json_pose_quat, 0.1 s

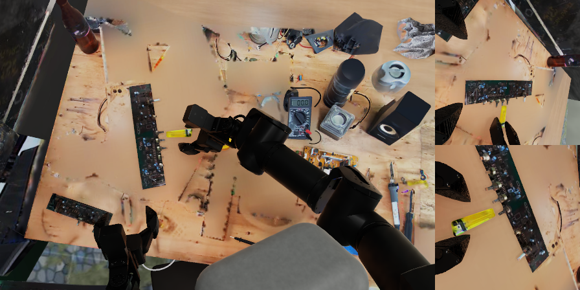R 512 84 11, 30 57 -77, 88 -48 0, 51. L 316 249 129, 79 0 -61, 0 -100 0, 92. Camera 154 49 1220, 25 -4 -97, -17 -98 0
{"right": {"position": [0.512, 0.084, 0.011], "rotation": [0.176, -0.808, -0.480, -0.293], "gripper": 0.051}, "left": {"position": [0.316, 0.249, 0.129], "rotation": [0.002, 0.899, 0.001, 0.439], "gripper": 0.092}}

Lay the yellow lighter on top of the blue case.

{"right": {"position": [0.512, 0.085, 0.011], "gripper": 0.026}}
